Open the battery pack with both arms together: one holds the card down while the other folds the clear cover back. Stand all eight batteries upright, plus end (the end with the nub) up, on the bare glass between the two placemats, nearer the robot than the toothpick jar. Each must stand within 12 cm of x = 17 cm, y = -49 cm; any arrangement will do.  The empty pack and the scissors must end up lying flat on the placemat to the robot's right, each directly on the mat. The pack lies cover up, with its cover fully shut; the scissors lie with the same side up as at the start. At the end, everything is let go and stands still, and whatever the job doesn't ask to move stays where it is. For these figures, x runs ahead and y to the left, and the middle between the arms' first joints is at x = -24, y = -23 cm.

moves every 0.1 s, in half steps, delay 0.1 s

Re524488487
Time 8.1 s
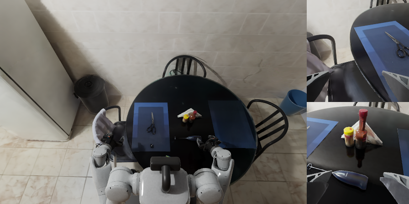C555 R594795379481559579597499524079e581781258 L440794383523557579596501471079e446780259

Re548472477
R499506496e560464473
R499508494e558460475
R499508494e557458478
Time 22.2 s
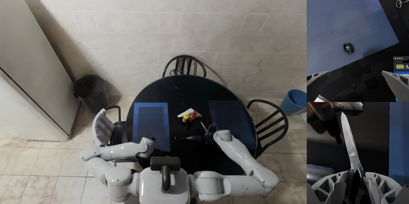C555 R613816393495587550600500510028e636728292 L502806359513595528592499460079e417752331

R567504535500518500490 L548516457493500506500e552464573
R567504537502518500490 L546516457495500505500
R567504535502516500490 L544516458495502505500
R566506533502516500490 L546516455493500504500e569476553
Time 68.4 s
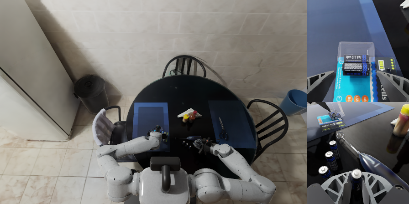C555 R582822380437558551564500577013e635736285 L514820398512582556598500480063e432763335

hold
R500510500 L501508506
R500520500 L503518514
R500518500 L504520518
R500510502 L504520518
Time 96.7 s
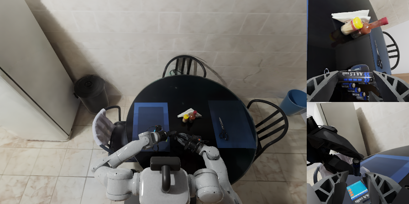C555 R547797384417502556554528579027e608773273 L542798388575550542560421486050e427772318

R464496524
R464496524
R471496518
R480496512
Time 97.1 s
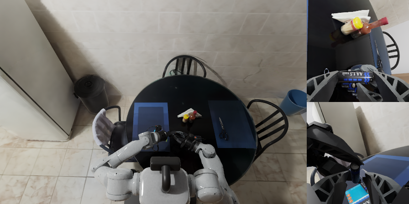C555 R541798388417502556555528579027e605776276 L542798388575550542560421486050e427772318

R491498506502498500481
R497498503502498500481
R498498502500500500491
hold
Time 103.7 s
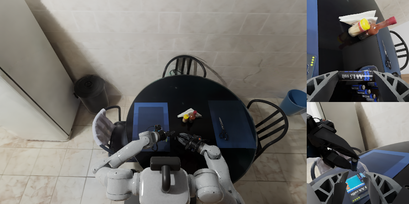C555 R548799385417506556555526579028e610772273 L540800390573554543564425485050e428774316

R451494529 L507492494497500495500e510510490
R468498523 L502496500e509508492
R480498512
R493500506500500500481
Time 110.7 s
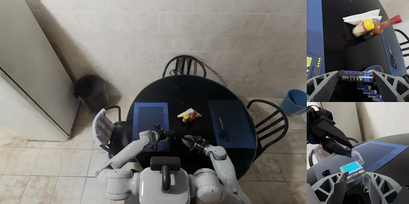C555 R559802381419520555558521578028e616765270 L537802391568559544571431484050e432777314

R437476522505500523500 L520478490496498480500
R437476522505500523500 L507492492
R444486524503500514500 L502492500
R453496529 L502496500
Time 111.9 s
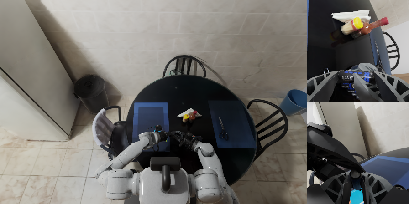C555 R539797390417502556554527579013e605776278 L542798388575550542560421487052e432778311

R500500500500500500505 L498500500500500500509
hold
R517502492 L479494498495502507500
R535504484499500496500 L460488494493506514500
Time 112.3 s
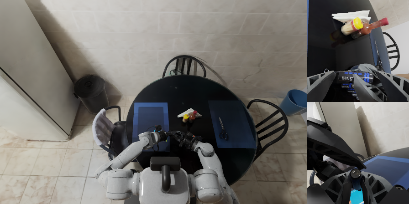C555 R539797389417502556554527580013e606776278 L541798388575552541561422487063e432778312

R556512486496502489500 L460492513492508522500e500488531
R565512488497500484500 L469506525488508529500e520488553
R567514490496500482500 L477508534486508530500
R568516492496502482500 L477508534488510529500
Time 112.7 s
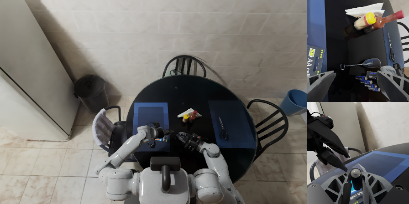C555 R550799387417510555556524579013e611771275 L534799389567568531573432490063e433775319

R567516490496500482500 L476510532486512532505
R567516490494500483500 L476512532486510532505
R570516491494502483500 L477512534488510531500
R567516490496502482500 L476514530486510532500
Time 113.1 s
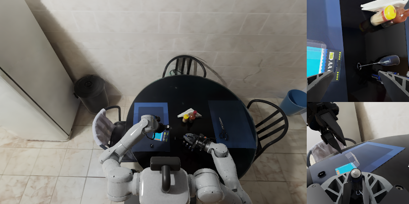C555 R563802385419521555559520578013e617765274 L529801395552584518586449490067e438768334

R567516490496500482500 L476512532484510532500e518428576
R567516490496500482500 L476512532484510532500e520420573
R570516491496500482500 L467514536487510535505
R569516489496500482500 L472514531487510534505
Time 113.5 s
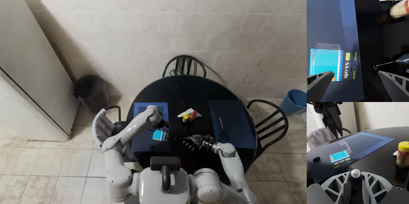C555 R575804383422531555561515578013e621760273 L525804399535594506593466489068e443757346

R569514489496502482500 L472514531487510534500
R567514490496502482500 L468514533487510534500
R567516490494500481500 L465514536487510535500
R567518490494500481500 L462512535487508535500
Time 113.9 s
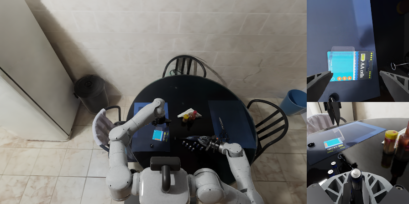C555 R590807381428543554563509578013e625754273 L520808405510599490598488482072e455742357

R540510495498500490500 L473506526495504524500
R526522496498500490500 L479500519502498510500
R525532495497500486500 L493502504e499474504
R524530497497500488500 Le501470506
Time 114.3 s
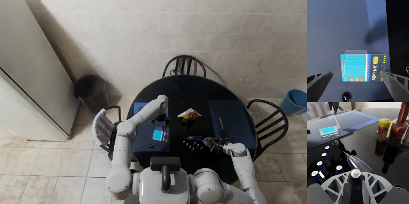C555 R599812380432551552563505577013e627751274 L517809408499599486598498480072e465732360

R512516499 L489498506
R504516501499500496500 L495498503
R502520502501500494500
R500520502
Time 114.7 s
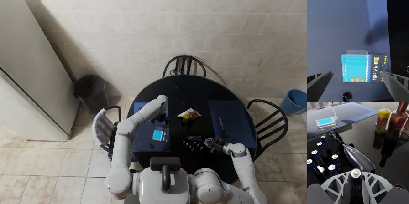C555 R601816379435555552563502578013e628751275 L516809408498599487598500479072e465729361

R500516502499500496500
R500512502
R500510502
R500510502500502498500
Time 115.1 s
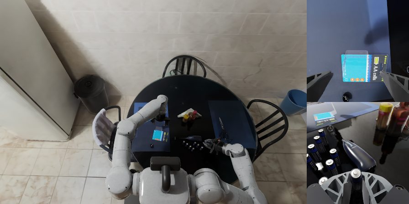C555 R601819379436557551563501578013e627751275 L516809408498599487598500480072e465729361

R500510502499502496500
R498510500
R498508498
hold
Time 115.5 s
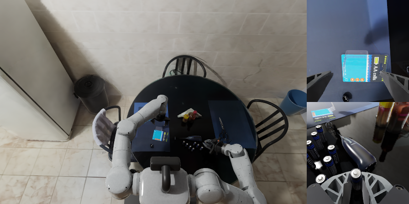C555 R601821379437559551564500577013e627752275 L516809408498599487598500480072e465729361

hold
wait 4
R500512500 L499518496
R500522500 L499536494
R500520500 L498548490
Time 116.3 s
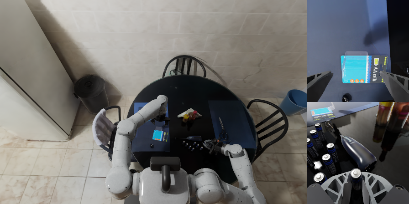C555 R601822379438559552564500577013e627752276 L516809409498599487598499480072e465729361

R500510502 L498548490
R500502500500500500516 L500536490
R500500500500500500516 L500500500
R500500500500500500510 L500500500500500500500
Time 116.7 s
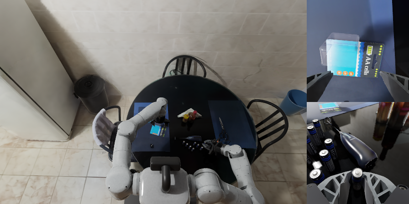C555 R601825380438558552564500577023e626754276 L516816408498599487598499480072e465732360

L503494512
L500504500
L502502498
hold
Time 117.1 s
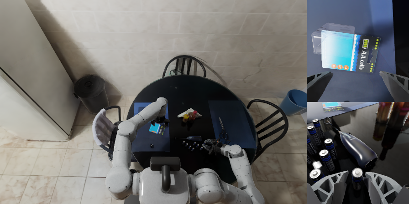C555 R601825380438558552564500577028e626753276 L516815409498599488598500480072e465732360

R500482500 L496482509504502499505
R500464500 L491462523508504498505
R500456500 L483470547518510496500
R500458498 L482490559527516492500
R500450498 L484510548525514493500e463500498
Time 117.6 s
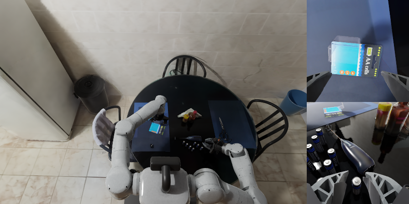C555 R601818380438558552564500577028e628750275 L513811416500600498597500474076e462730361

R498442498 L488522537519512494500e473502498
R477454507500496498505 L491534523512508497500
R456472514500494498505 L495544507
R443486519500492498508 L502538498
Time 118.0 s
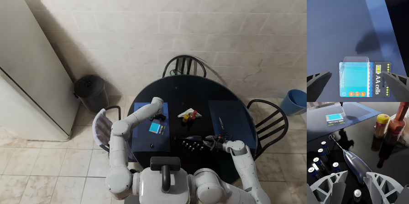C555 R599809381438559551563500577031e629747274 L511815423504599510594500467076e457731360

R437492522500490498506 L500524498
R438496524499490496509 L500512500498500502473e511484504
R438496526499492496507 L500506498498500502473e510478506
R438494526500492498509 L495496505503500503485
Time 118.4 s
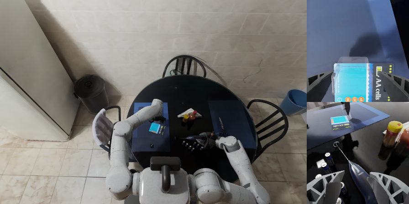C555 R587808385436561547559500581042e630747279 L512820422504600509595499467060e459733360

R438494526500490498506 L497498503
R463494516500494500500
R485492507
R498498500 L497500497515500495506e459476499
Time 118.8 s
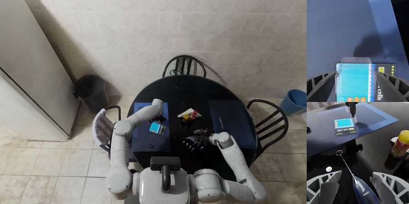C555 R578808388435562544555499583049e629750284 L511820423504599510595500468054e458731360

L494498491530500489500e419474493
L490500480533504491500
L500502473532504489500
L503504475532502487500
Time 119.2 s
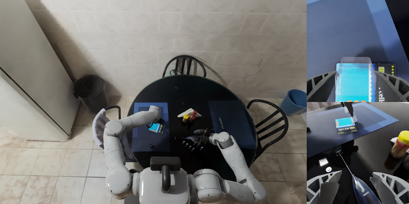C555 R578808389435562544555499583049e629750284 L510819423509596528595500469054e447728359

L500510471532502487500
L498512472532502487500
L500512469530502487500
L498514474530502489500e461540470
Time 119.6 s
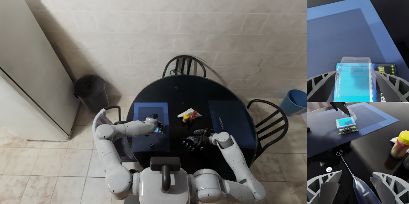C555 R578808388435562543555500583049e629750284 L509819420518581555595500468054e433732353

L496516474530502489500e467544468
L498518474530500487500
L499518476530500487500
L496520474530502487500
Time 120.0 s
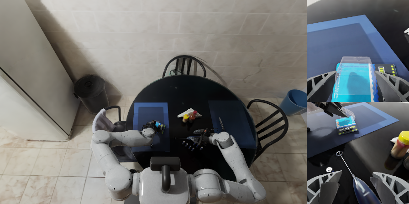C555 R577808388435562543555500583049e629750284 L509819418525563574595500468054e428739348

L495522477530500489500
L492536473525500493500
L492546471519500494500e505552476
L491540479504500499500e500534482
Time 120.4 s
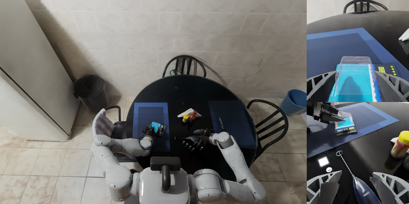C555 R577808388435562543555500583049e629750284 L508823414530542586594500467054e427746344

L497528488490500502500
L500508498494500501521
L500504498498500500521
R473500510500496498500 L500502498500500500513
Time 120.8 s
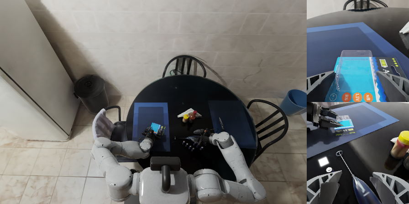C555 R577808388435562543555500583049e629751285 L508827412529544585594500467067e427750342

R447500520499494496500
R434494526502492498500 L498476492
R435492528502492498500 L495450485
R435494528500492498500 L488436482500500498500
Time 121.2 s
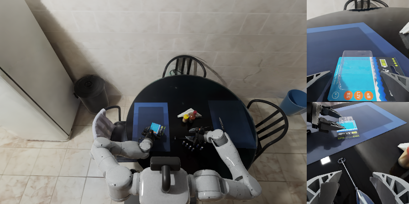C555 R568808392435564540552500586049e626755290 L507825411529544585595500468075e425748342

R435494528500492498500 L479438480498500498500
R437496530500494498500 L463452481494502501500
R437496530500494498500 L453462481492502502500e444470457
R436496528500492498500 L445470481492502502500e444474449
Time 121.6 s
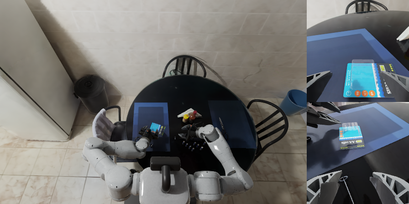C555 R554808397434566536547500588049e621761300 L500814407529547583594500467075e416741337

R438496528502492498500 L446472479492502502500
R438502528502494498500 L445472481492500502500
R438506526500494498500 L445470481492500502500
R438510526498492498510 L444474479493502504500
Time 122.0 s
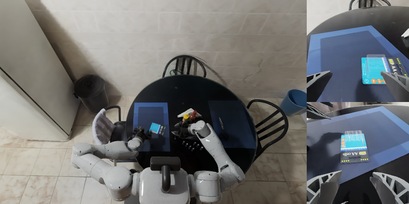C555 R541809402433567532543499590049e614765309 L488809403529553580594500466075e406734327

R440512527500492498510 L445474481493502504500
R440516527500494498512 L443474482492500502500
R440518525499494496508 L443470482494500501500
R443516522499494496510 L449474482494502501500
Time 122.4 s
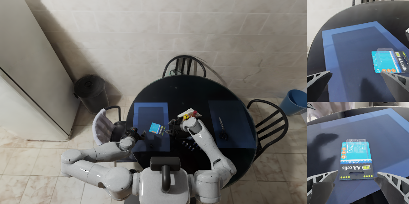C555 R529812407433569528538499593063e606767318 L476804399528558576594500465075e398727315

R453512520498496498507 L458478486494502501500
R465510516498496498500 L465482491496500501500
R482506510 L481486498
R486506509500498500507 L487488497498500500500
